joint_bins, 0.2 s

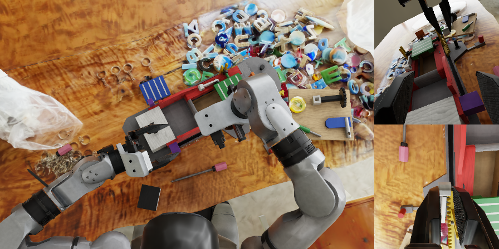R joints -137 -55 111 16 52 11 86, 284 -80 149, -7 19 -98, 90 43 2, 11. L joints -78 106 -73 -44 -67 -10 -14, 239 38 157, 44 -88 -20, -85 -32 -43, 60. Camera 117 -2 846, 23 1 -97, 4 -100 0

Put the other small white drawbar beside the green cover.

133 132 127 137 128 120 132 0 129 126 127 127 132 125 131 188
